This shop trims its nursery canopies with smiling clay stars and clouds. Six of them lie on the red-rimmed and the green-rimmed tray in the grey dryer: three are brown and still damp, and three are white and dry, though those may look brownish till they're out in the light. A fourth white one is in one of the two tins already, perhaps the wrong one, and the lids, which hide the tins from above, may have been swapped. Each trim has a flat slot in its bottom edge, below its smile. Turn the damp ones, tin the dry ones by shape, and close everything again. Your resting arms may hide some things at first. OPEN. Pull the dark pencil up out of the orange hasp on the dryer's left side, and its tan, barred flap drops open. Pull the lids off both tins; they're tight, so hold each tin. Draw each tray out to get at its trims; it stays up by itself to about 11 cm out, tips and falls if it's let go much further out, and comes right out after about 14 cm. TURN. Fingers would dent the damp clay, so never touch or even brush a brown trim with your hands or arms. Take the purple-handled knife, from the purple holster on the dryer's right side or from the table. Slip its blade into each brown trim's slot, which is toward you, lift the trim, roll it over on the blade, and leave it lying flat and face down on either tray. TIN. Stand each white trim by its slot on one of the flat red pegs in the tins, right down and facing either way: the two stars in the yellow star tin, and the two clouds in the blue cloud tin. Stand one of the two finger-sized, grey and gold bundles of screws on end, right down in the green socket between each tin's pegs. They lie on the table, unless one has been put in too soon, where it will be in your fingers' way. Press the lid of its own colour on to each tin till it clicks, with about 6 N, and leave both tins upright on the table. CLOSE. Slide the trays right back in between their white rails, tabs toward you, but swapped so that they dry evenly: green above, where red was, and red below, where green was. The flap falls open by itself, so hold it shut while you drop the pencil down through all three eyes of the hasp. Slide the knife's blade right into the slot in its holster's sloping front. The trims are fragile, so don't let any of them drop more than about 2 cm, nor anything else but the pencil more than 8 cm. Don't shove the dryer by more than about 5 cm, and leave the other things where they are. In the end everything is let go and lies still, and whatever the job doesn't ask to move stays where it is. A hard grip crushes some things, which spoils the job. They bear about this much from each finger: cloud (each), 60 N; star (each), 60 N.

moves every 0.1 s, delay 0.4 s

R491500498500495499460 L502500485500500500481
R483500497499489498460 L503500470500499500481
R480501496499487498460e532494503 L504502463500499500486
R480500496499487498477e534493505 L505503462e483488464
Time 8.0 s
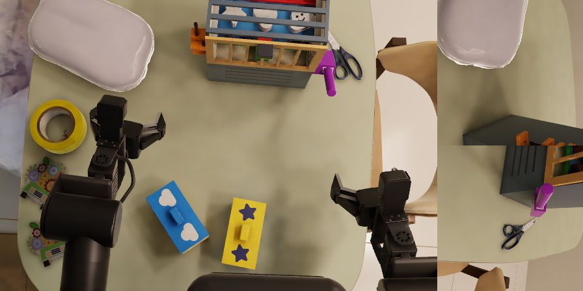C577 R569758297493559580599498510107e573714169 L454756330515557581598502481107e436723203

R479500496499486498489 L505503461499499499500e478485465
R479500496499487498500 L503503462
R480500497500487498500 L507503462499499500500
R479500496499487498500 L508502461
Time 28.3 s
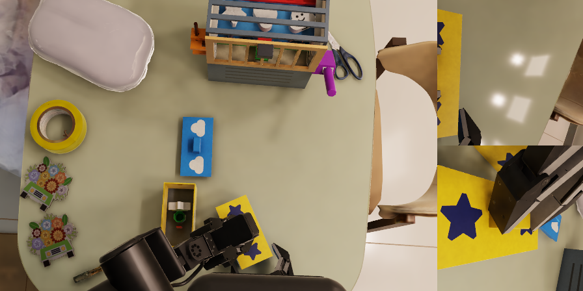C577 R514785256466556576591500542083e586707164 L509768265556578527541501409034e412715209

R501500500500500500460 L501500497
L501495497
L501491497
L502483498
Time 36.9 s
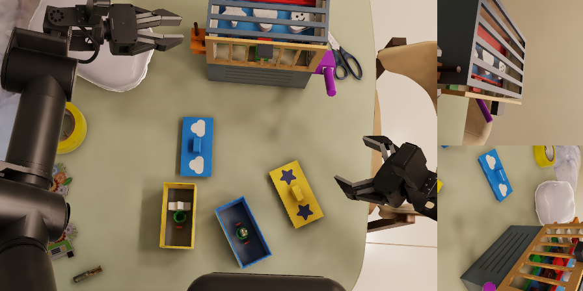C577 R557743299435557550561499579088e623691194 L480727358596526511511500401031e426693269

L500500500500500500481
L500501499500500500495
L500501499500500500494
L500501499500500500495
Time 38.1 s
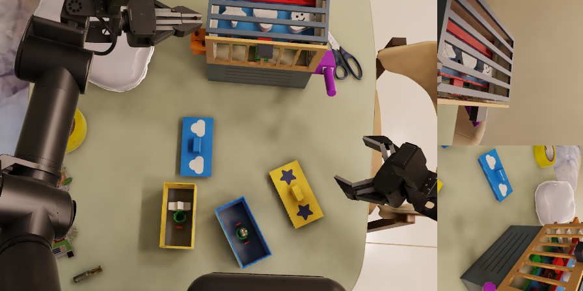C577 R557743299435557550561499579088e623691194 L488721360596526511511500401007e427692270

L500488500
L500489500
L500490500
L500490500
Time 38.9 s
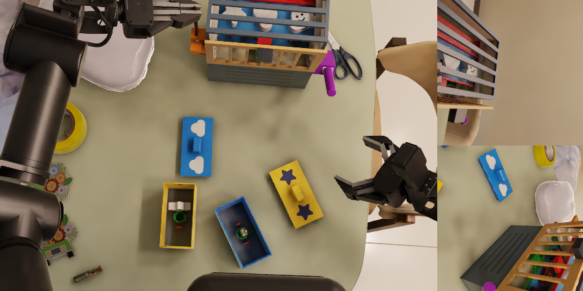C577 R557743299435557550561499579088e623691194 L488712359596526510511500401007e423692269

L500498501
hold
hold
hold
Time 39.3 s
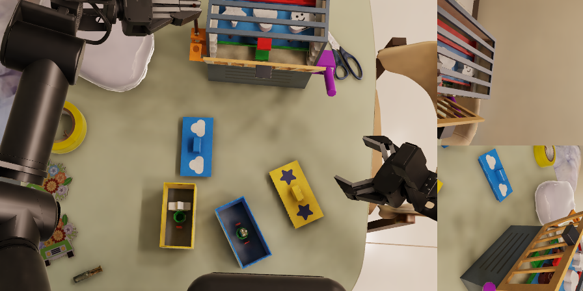C577 R557743299435557550561499579088e623691194 L488710359596526510511500401007e422691269

hold
hold
hold
hold
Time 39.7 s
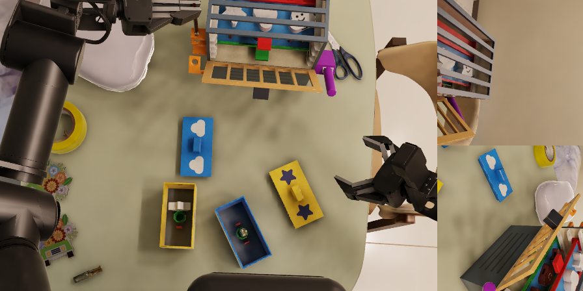C577 R557743299435557550561499579088e623691194 L488710359596526510511501401007e422691269

hold
hold
hold
hold
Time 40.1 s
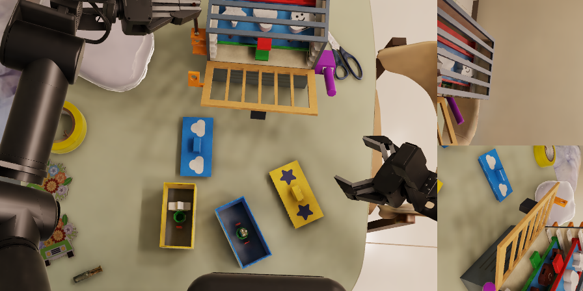C577 R557743299435557550561499579088e623691194 L488709359596526510511501401007e422691269

hold
hold
hold
hold
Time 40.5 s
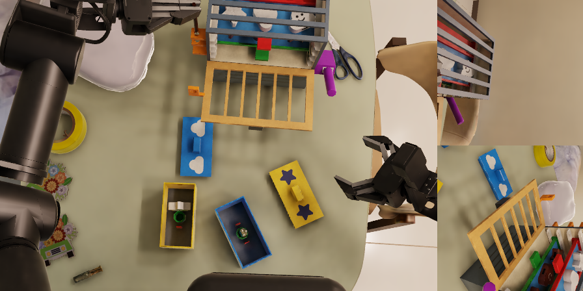C577 R557743299435557550561499579088e623691194 L488709359596526510511501401007e422691269

hold
hold
hold
R494489508500505501464 L500504500
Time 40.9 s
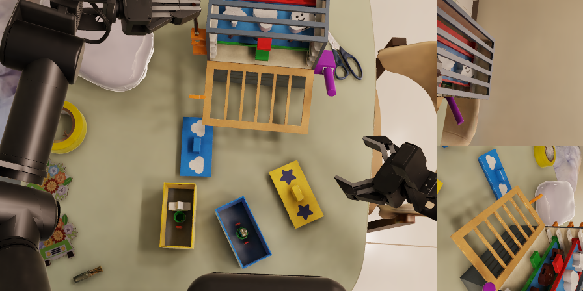C577 R557743299435557550561499579088e623691194 L488709359596526510511501401007e422691269

R487478517500509501464 L500509500
R481468522502510501474 L500512499
R481467523503510501492 L500514498
R480468522503510502500 L500515498
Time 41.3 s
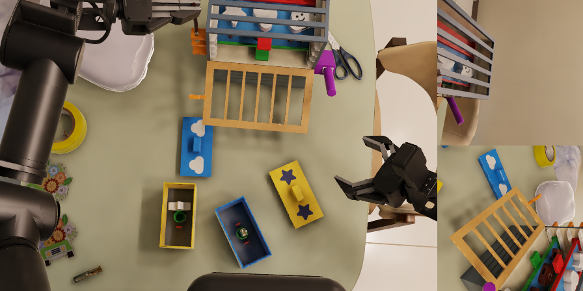C577 R557743299436558551562499578083e623691194 L488710359596526511511500401007e422691269

R480468522503510502500 L501515498
R480467522503511501500 L501518498
R480467522503511501500 L501520498
R479466522503510502500 L501521498
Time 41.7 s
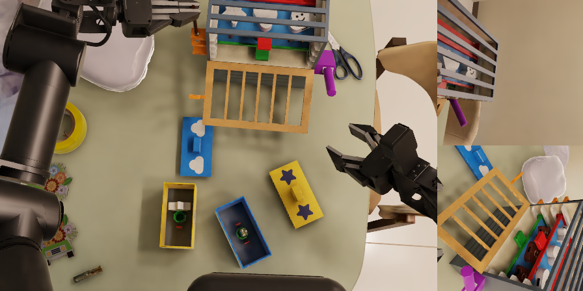C577 R552734307445558560574499568053e618698199 L488713360596525511511501401007e423692269

R478470525503511502500 L501521498
R476474528503513502500 L501522499
R478480523502510503500 L501519499
R478496521502510503500 L501510499499500500525
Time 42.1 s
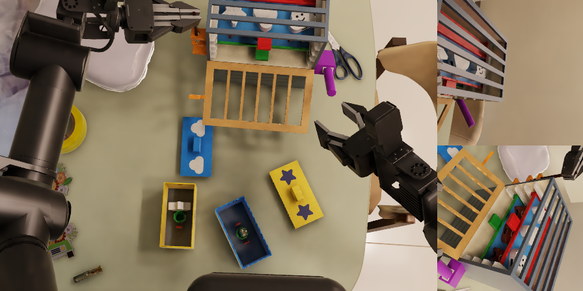C577 R546723315456557570584498554053e607708209 L488719360596525511511501401007e426692269

R480511523502512501500e475507510 L501503499500501500525
R478518518500510502500e483504507 L500501499500501500519
R482522517500509501500 L486496498500500501505
R483525517501509501500 L472492496
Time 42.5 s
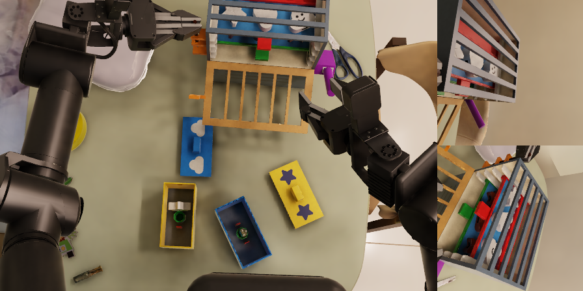C577 R539716325469554578592498539053e590716221 L488727360596525511511500401008e430692271

R481529516500508501500 L461492495
R482531515499509501500 L476498496
R483531516500510501500 L492500498
R482529516500509501500e486500509 L501501498
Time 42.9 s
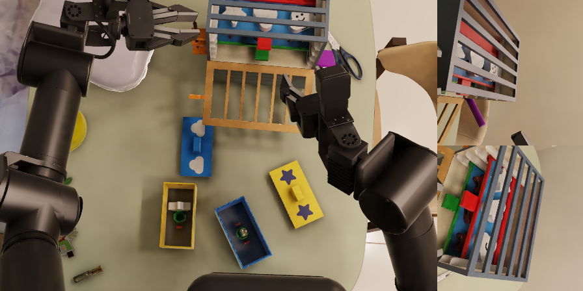C577 R533722334481552584597498523053e581719224 L485725359596525511511500401029e429692271

R482530516500509501500e489498513 L501501498
R484529518501509500500 L500501498
R483529517500509501500 L500501498
R485528519500508501500
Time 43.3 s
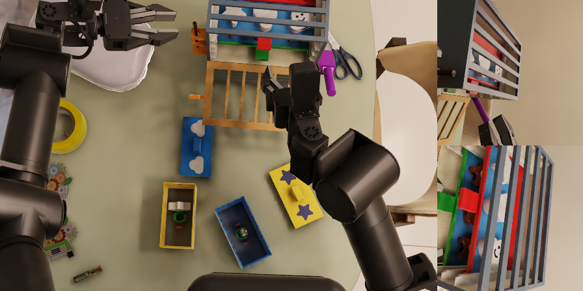C577 R527734341493551586600499509053e572720224 L477724359596526511512500401030e424692269

R488526523500507501500e486491524
R493517516500504500500e499491522
R499509517
R502509521
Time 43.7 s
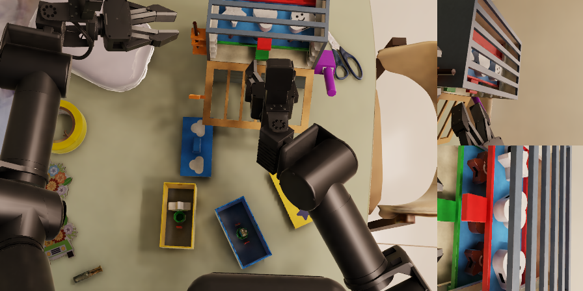C577 R522746348504550586600499496053e566720229 L477724358596526511511500401030e424692269

R501507514500500500460
R500501506500500501460e503496508
R499498501500500501460e505498505
R500499501500500499474
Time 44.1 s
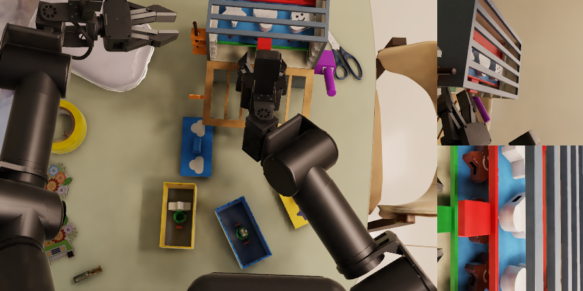C577 R520753356508550586600500491053e563717236 L477724358596526511511500401030e424692269

R500499501501500500473
R500499500501500500473
R498499487
R497499473
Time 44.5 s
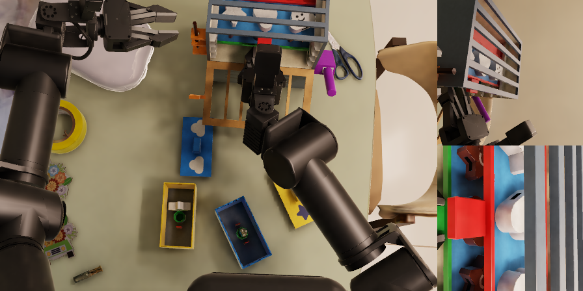C577 R520754358508550586600500491028e563715239 L477724358596526511511500401030e424692269

R496500466
R496500465e520506483
R496500465e522504485
R496500466
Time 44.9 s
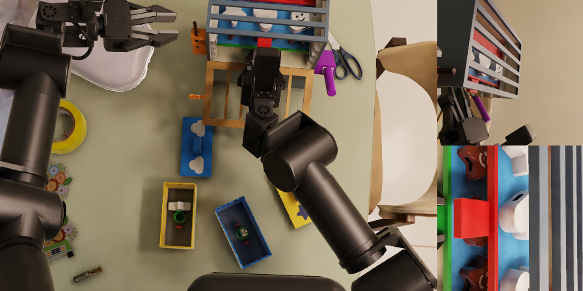C577 R519754355508550586600500491028e564716237 L477724358596526511511500401030e424692269

R496501465
R496501465
R497501476
R498500486e510499498
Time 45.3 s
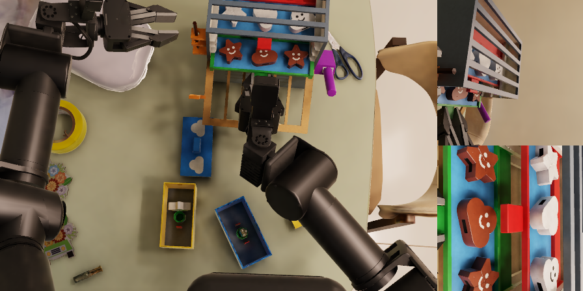C577 R518754342508550586600499491028e570719230 L477724358596526511511500401030e424692269

R499503494502500500490e509498502
R499505498506500499490
R499505499504500500523
R499502499501500500523
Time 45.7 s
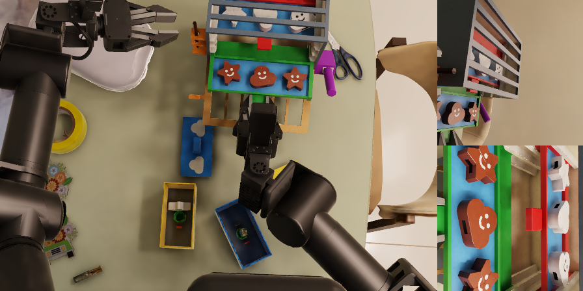C577 R517754331508550586600500491028e574721223 L477724358596526511511500401030e424692269

R500501499500500500520
R500501499500500500506
hold
hold
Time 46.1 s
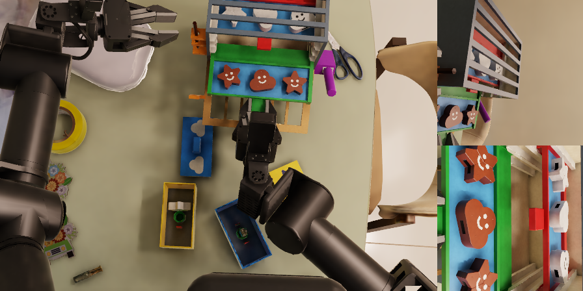C577 R517755330509545589600500491037e575720222 L477724358596526511511500401030e424692269

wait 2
R501494486500498500500
R502487473499497500500
R501490478
R510493484499491500500
R521494484498483499500
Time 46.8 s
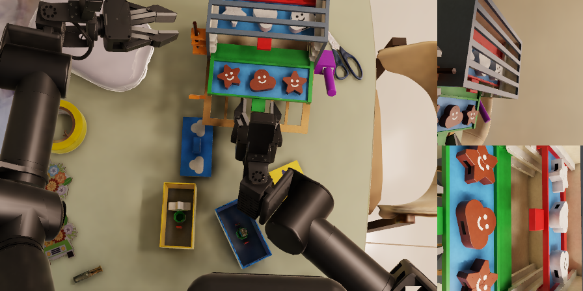C577 R517755329508545589600500491049e576720222 L477724358596526511511500401030e424692269

R532492484498481498500
R533490485498482498500
R532491485498482498500
R531491485499481498500
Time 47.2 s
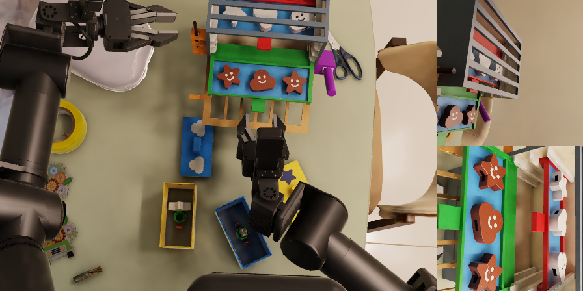C577 R519752321498547588600500502049e586718218 L477724358596526511511500401030e424692269

R532491485499481498500
R532492484498482498500
R532492484498482498500
R531492485498481498500
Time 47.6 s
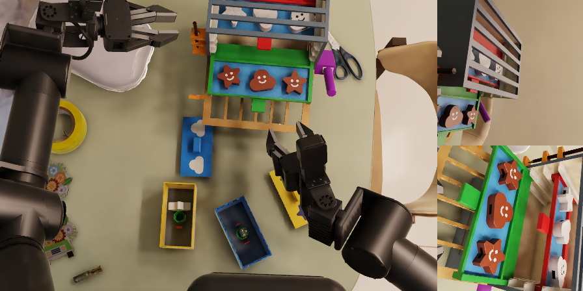C577 R530749314475550583596499530049e609706214 L477724358596526511511500401030e424692269

R529493487498483498500
R526494489499487498500
R522496491499489498500
R513499495499494498500
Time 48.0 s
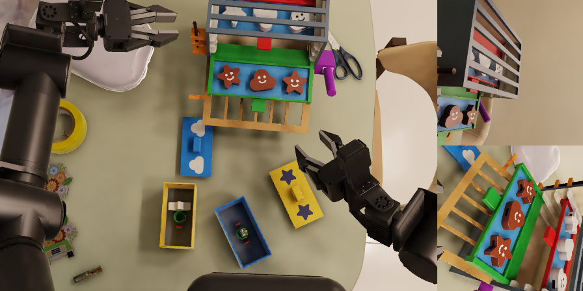C577 R542746307453553571583500555049e625688211 L477724358596526511511500401030e424692269

R511498498500496499500
R508496496500494500500
R511498497500494499500
R509498497500495499500
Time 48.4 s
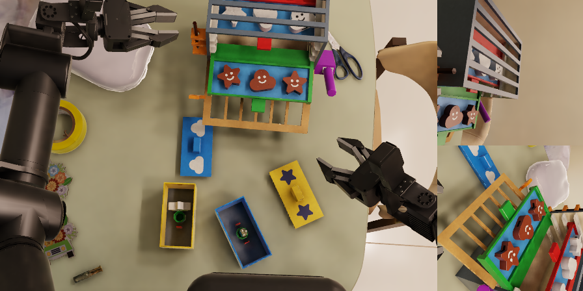C577 R550744302442556560572500570049e632675210 L477724358596526511511500401030e424692269

R508498498500496499500
R507498498500496499500
R507498498500496499500
R507497499500497500500
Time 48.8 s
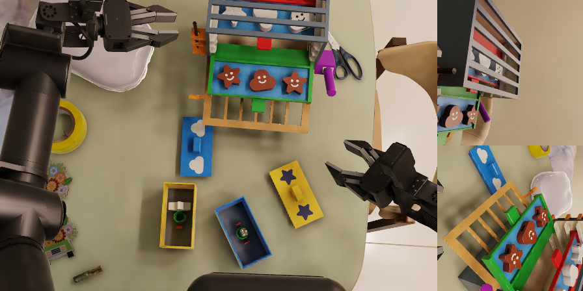C577 R553744300438556554566500575049e634671209 L477724358596526511511500401030e424692269

R504497501
R502499501
hold
hold
